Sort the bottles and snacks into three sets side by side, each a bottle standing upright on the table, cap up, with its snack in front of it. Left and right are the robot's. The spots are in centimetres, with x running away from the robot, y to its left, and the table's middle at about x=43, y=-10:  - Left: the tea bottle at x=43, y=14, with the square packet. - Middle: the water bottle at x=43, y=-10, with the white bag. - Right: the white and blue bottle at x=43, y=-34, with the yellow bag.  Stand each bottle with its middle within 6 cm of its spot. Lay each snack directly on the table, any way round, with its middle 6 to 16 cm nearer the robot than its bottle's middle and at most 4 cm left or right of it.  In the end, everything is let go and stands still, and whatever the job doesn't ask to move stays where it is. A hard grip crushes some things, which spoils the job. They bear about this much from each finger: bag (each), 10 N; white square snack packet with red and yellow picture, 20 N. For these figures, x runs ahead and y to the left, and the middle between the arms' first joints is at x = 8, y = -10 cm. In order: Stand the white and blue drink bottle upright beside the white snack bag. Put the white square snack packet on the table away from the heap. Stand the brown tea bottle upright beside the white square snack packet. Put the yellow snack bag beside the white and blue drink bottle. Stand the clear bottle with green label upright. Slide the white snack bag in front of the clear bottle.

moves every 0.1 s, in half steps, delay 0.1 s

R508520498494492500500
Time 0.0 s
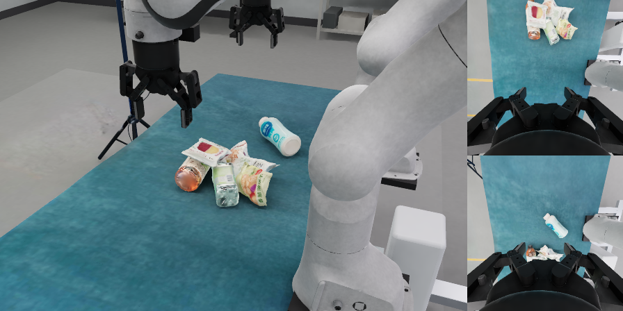C531 R517598555503600500594497465085e624511512 L469596436500600503594501466085e582513395

R514540497486482499500
R524572493476472501493
R526588493470464502493
R534604492464458502500
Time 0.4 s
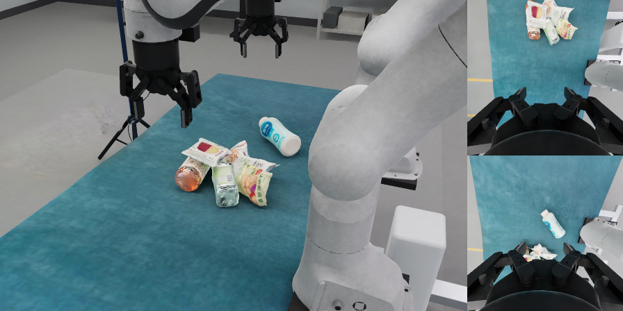C531 R522611553505599486599493485078e621510517 L469596436500600503594501466085e582513395

R536610492462454502500
R534612492462454500500
R532610492464454500500
R528598493466460502500
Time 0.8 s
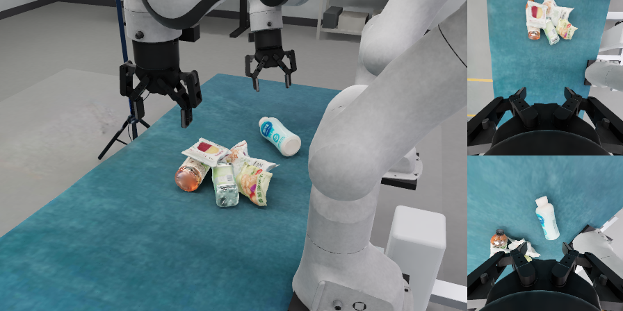C531 R531634551515591462597494522078e607506528 L469596436500600503594501466085e582513395

R526586497470466502500
R516560499478474501500
R510542499486482499500
R500516500494492502500
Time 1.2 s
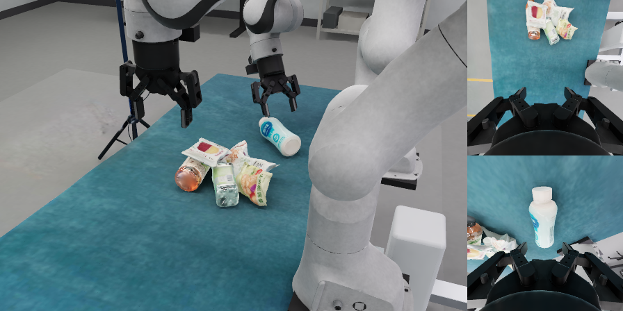C531 R536648550524584451591499542078e587504535 L469596436500600503594501466085e582513395

hold
hold
hold
hold
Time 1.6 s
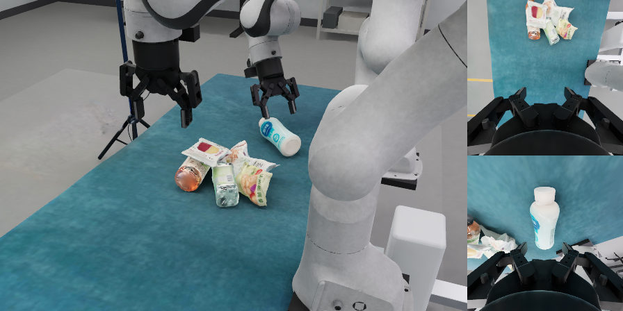C531 R535648550523584450591500542078e585505535 L469596436500600503594501466085e582513395

hold
hold
R498520500
R498540500
R498562498
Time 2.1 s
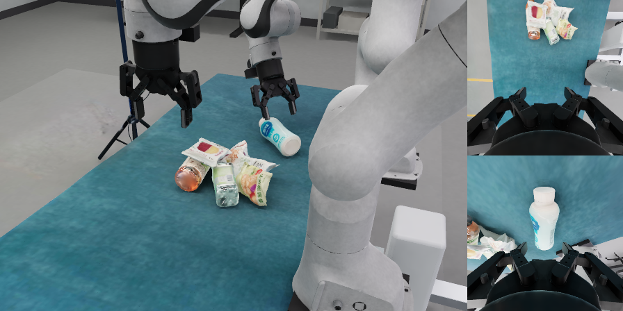C531 R536653550523584451591500542078e578506536 L469596436500600503594501466085e582513395

R496566498
R492554500
R494544500
R496532500
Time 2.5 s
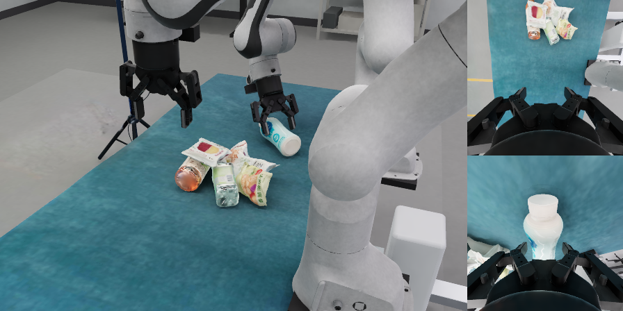C531 R536664550523584451591500542078e565509537 L469596436500600503594501466085e582513395

R496528498
R496516498500500500460
R496506500500500500460
R498500500500502500460
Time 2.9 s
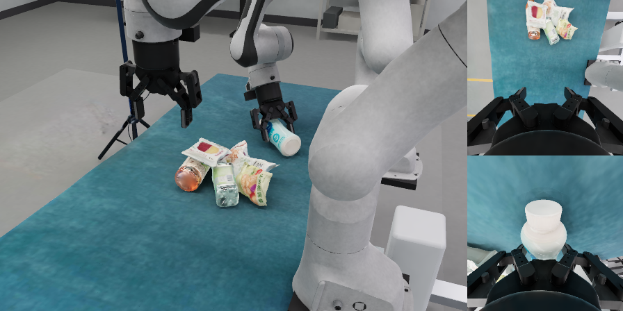C531 R535667550523584451591500542065e561511537 L469596436500600503594501466085e582513395

R498500500500502500460
R498472498500500500460
R498444498500500500460
R500428498498502500460
